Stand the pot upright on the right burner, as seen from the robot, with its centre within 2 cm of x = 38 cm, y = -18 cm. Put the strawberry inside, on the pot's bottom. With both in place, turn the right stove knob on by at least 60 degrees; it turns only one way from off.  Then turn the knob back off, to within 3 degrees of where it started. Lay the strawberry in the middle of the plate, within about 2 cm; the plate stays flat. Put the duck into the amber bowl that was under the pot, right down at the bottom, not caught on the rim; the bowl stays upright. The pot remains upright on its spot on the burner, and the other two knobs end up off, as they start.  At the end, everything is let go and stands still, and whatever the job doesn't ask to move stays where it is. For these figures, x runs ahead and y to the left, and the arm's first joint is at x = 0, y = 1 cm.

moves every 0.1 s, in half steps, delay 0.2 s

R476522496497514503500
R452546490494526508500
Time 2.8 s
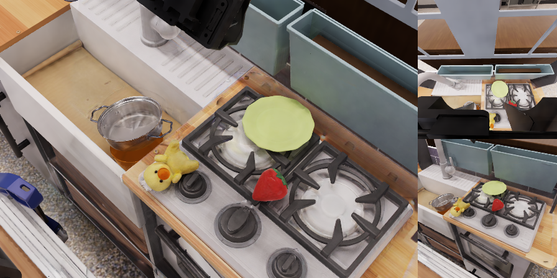C557 R500597349552567553571500430074

R412584487489542513500
R390620483485554520500
R382642481479562524500
R385644478479570522500
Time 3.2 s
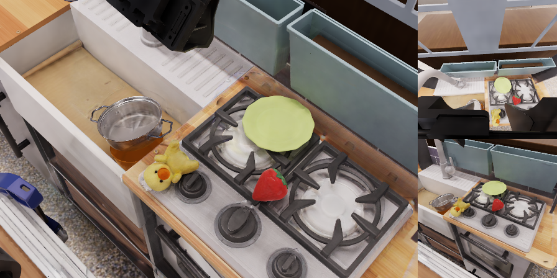C557 R487604351554570546565500424074

R395636477482572517500
R399634478483570515500
R445606485494554510500
R484580496503536503500
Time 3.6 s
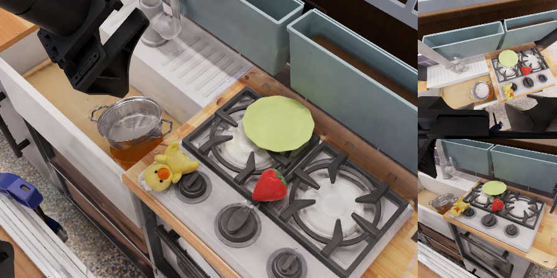C557 R467623349554582522544495410074

R506550492502522501500
R504538483494512501500
R500536477488508501500
R500534477488506501500
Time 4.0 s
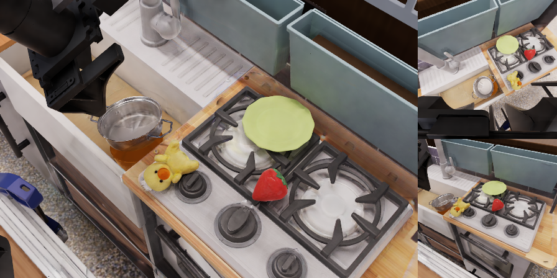C557 R464629352555581520532501405074

R500534477488506501500
R500532477488504501500
R501528479490504501500
R501516487494502500500
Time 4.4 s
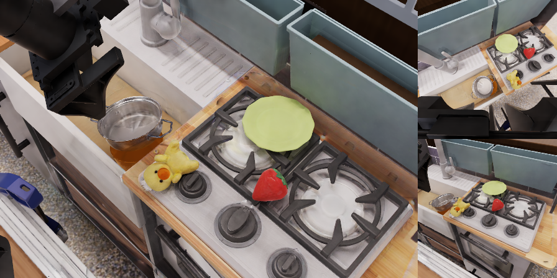C557 R464631350554582517531499405074

R502506493
hold
hold
hold
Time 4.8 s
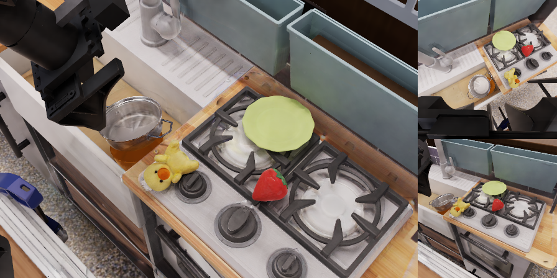C557 R464633349555582514530497405074

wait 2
R518554497497504497460
R536608495497510495460
R538630488492506500463
R530618488489500505485
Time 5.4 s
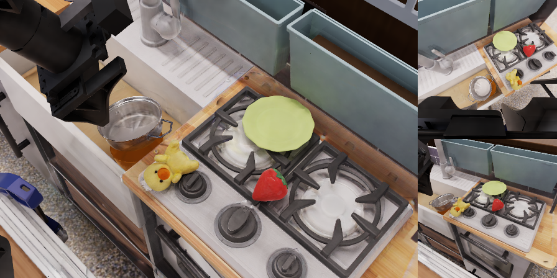C557 R466638351556581516528499404047

R525576502497496503505
R518554508499496502500
R507528504
R499514502497494503500
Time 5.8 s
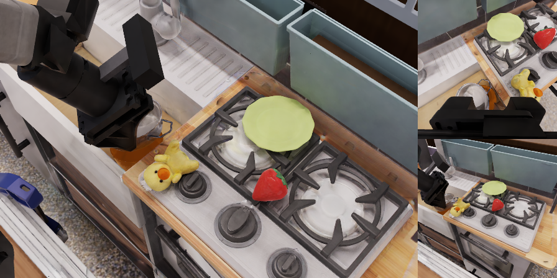C557 R474657350558581511522498403021

R495504503499494502500
R495502505500494502500
R495502505500494502500
R495502505500494502500
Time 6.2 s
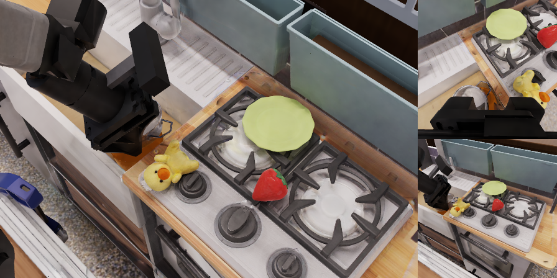C557 R474659350558581510522497403021

R495500503
R495500503
R497500503
hold
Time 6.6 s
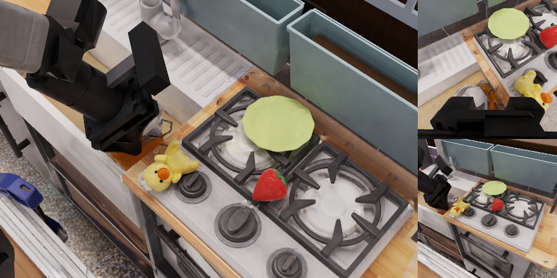C557 R474659350557581512524497403021

hold
hold
R500500500500500500479
R500500500500502500479
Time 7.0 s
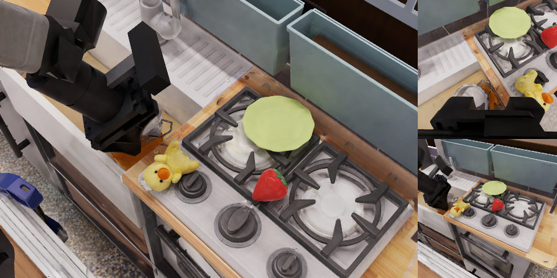C557 R474659350557581512525497403021

R500500500500502500494
hold
hold
hold
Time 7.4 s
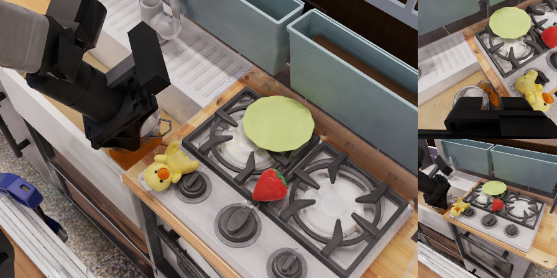C557 R474659350557581512525497403005

R503480512504500499496
R507460521510500498496
R508444523510500498496
R507428529514500497496
R509408537517500496496
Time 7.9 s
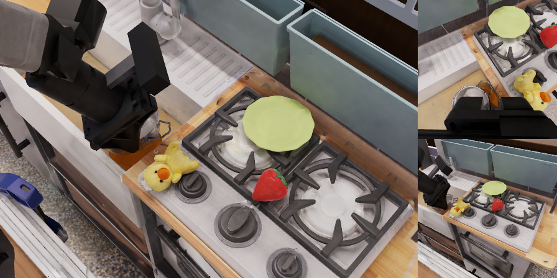C557 R473658349556582510525495403005

R509398537517500496496
R509400535517500496496
R508406533517500496496
R516412523517502496496
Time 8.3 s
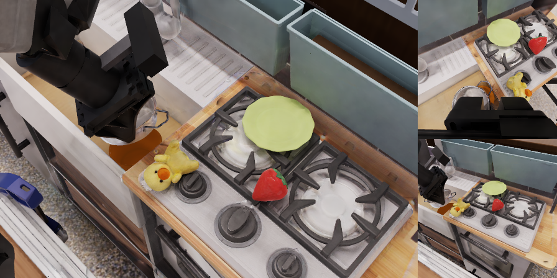C557 R473648349556582510525494403005

R525414516518504497496
R558392493520512499496
R584370472523518500496
R616388454527526499496
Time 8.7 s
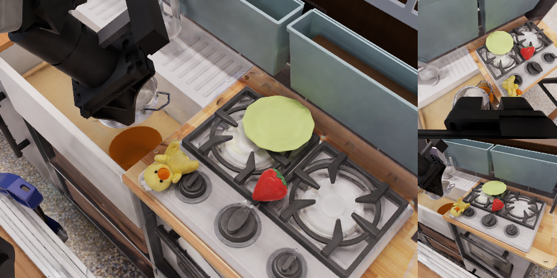C557 R476638347555583509521496402005

R633418446529526499496
R640460433522526505496
R639478431520524507496
R643482437522524507496
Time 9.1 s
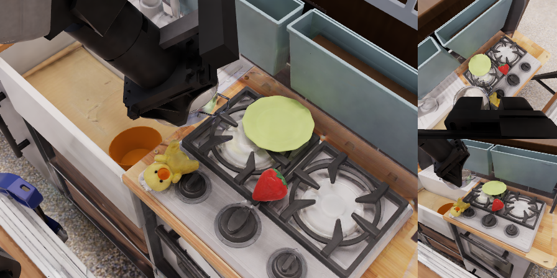C557 R495627337556583505500506400005

R643482437522524505496
R641494437523524502496
R641504437523526500496
R603544451519520503496
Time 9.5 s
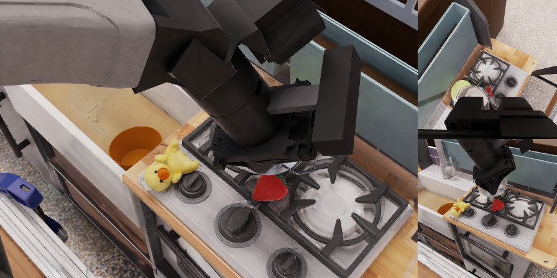C557 R518629321551586500477514404005

R570574468515514502496
R532568490509504502496
R506558500
R495534503
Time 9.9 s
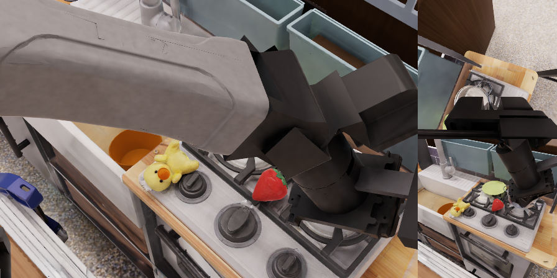C557 R536639312550586499462521410004

R500514502
R500508500
R500508500
R500508498
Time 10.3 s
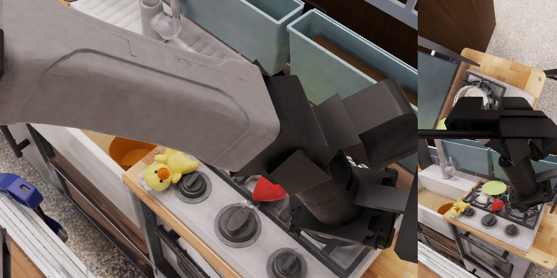C557 R536643312549587501463522410004

R498506499
R498506499
R498506499
R498506499
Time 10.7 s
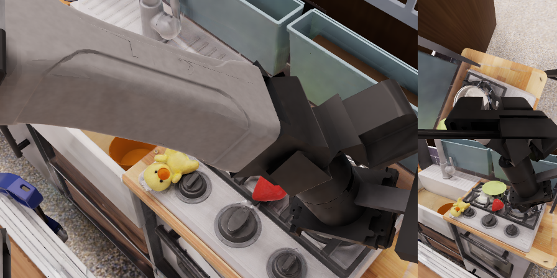C557 R536643312550587501463522410004

R498506499
R498504499
R498504499
R498504499
R498504499
R498502499
R498502499
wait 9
R498502499500498500540
R498502500500498500540
R500500500500500498532
R511484503502500493510
R512480505502500493500
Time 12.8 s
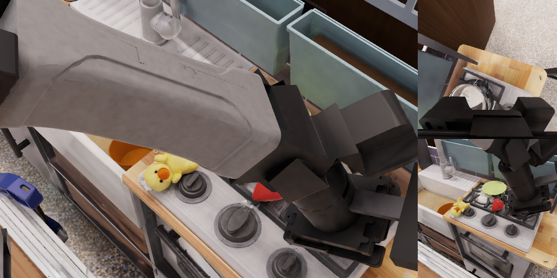C557 R534646311547588501463520409047

R512482505502500493500
R512480505502500493500
R512482505502500493500
R520458505503500489500
R527436508504500484500
R527420508504500484500
R525416508503500487500
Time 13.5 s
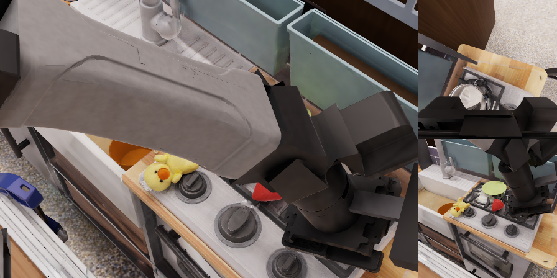C557 R535644312548588501463521409044

R516406504501500489500
R509398504500500492500
R476416519488480493522
R449440536476462494522
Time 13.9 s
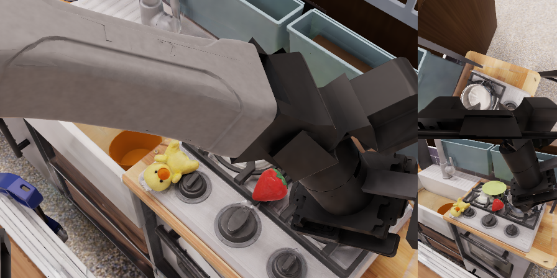C557 R536635312549587501464522409044

R420454551468446496510
R411458556464440497500
R409462548464442497500
R412470543464444497500
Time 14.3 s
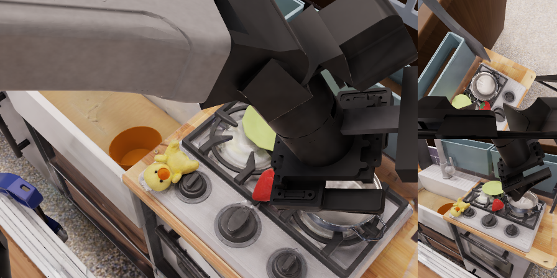C557 R527624319550586504482515403066

R447510526473464501500
R475544508484482504500
R492550492489496507500
R491538490489498507500
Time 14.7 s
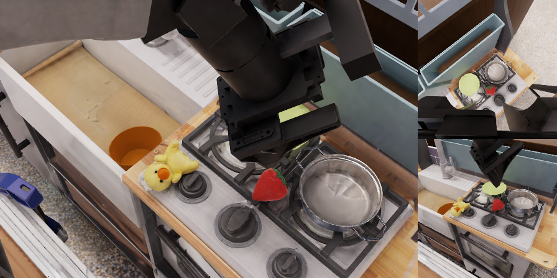C557 R516620327551586507510503401066

R494524493491498506500
R494522493493500504500
R495522495493500504500
R494522493493500506500
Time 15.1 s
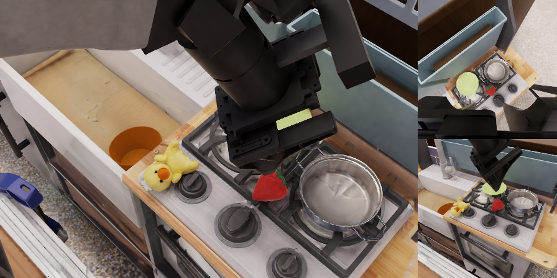C557 R515622327550586507511502401066

R497518495493500504500
R497514497
R498508499
hold
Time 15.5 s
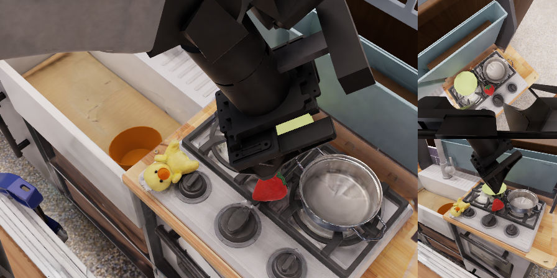C557 R515624326548587505510500401066

hold
hold
hold
hold
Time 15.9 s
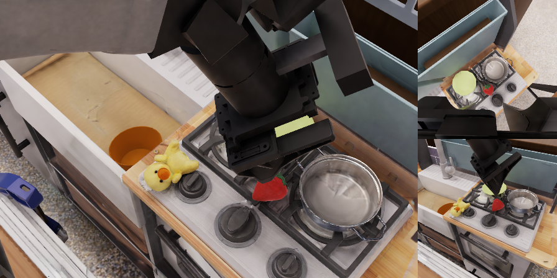C557 R515625326548588503510498401066

hold
R508536498500500502494
R517572494501502504494
R519602493500502508500
R517610494500500508500
R516582498
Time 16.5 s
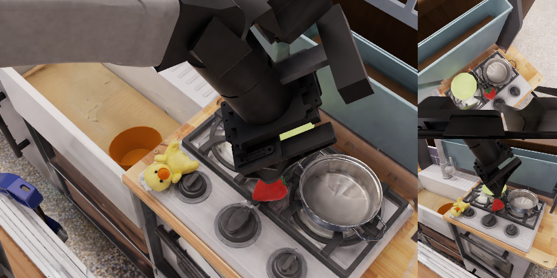C557 R517632327549587504511499401060

R512558499500500502500
R510526499
R505508497
R503500495
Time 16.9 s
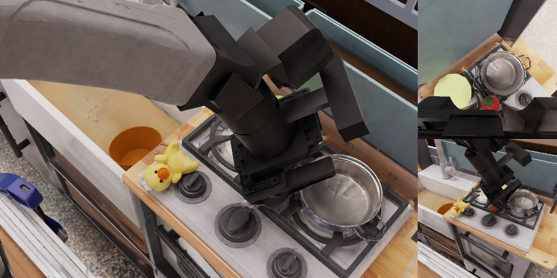C557 R520647327548588504512498401060

R505500495
R505500495
R503500495
R503500495
R503498497
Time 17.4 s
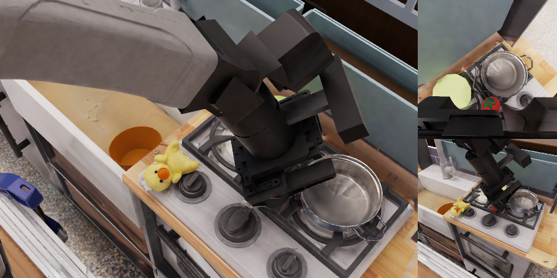C557 R520647327548588504512498401060

hold
hold
hold
hold
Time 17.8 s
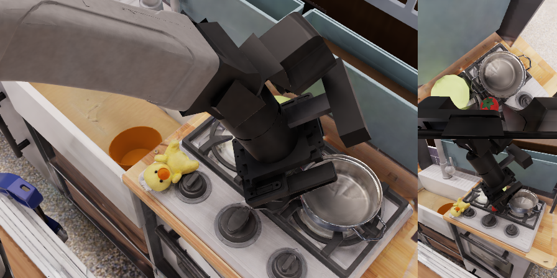C557 R520647327548588504511498401060

hold
R500498500500500500460
R500498500500500500460
R500498500500500500460
